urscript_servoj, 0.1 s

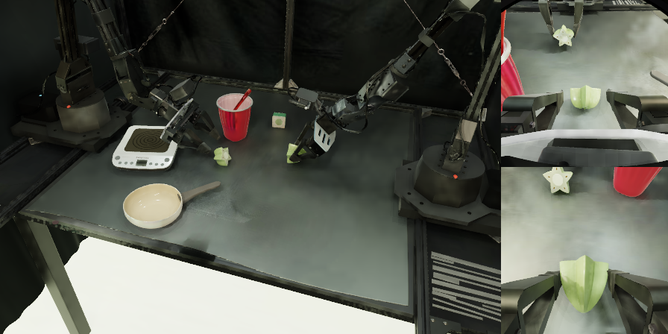R joints -12 -1 61 -34 -16 22, 36 -123 41, -1 70 -72, 100 3 1, 44. L joints -5 9 64 -4 -46 2, -12 83 57, -1 -90 -44, -100 2 0, 54. Camera -789 -276 617, 76 25 -60, 31 -95 0
servoj([-0.2057, -0.0133, 1.0692, -0.5888, -0.2753, 0.3799]) # right
rq_move(47) # right
servoj([-0.0801, 0.1506, 1.1225, -0.0625, -0.7949, 0.0396]) # left
rq_move(4) # left

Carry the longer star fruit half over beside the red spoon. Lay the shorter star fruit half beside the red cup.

rq_move(80) # right
servoj([-0.0993, 0.1773, 1.1326, -0.1070, -0.8065, 0.0502]) # left
rq_move(0) # left
